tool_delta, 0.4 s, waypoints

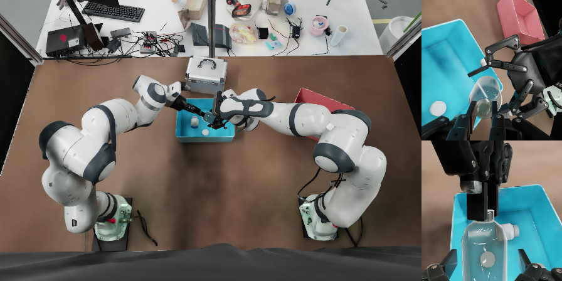R -14 1138 582, -64 77 8, 13 0 99, 82. L -59 1088 585, 76 64 -10, 51 -69 -51, 23. Camera 1315, -1 93 37, 100 1 0

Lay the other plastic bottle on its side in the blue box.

R499497496500500500501 L500501500500500500477
